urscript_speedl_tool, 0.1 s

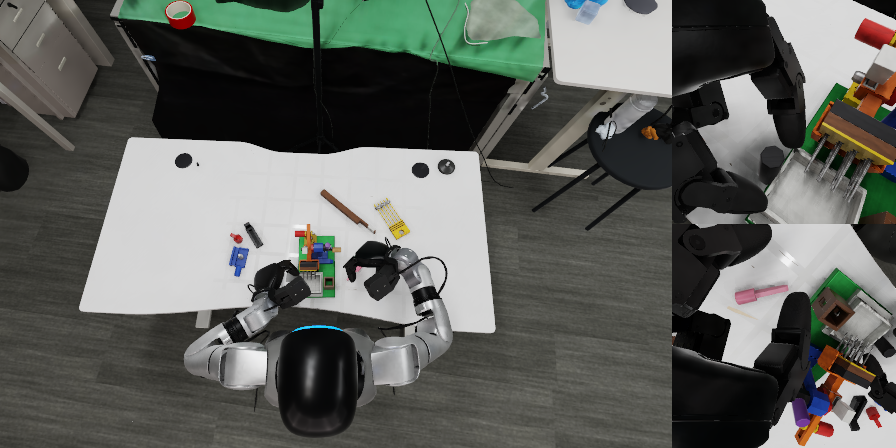R 65 1000 212, -16 87 -47, -92 4 39, 38, tips 3 62 135, 1 109 130, -42 45 65. L -121 1047 221, 47 88 2, 5 -1 -100, 38, tips 13 -61 128, 11 -107 133, -36 -43 61. Camera 1091, 0 93 36, 100 0 0

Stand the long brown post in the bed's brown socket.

speedl(in_tool([0.000, 0.000, 0.000, 0.00, 0.00, 0.00]), a=5) # right
rq_move(142) # right
set_thumb([0.000, 0.000, 0.000]) # right
set_index([0.000, 0.000, 0.000]) # right
set_middle([0.000, 0.000, 0.000]) # right
speedl(in_tool([-0.004, -0.002, -0.074, 0.00, 0.00, 0.00]), a=5) # left
rq_move(138) # left
set_thumb([0.000, 0.000, 0.000]) # left
set_index([0.000, 0.000, 0.000]) # left
set_middle([0.000, 0.000, 0.000]) # left
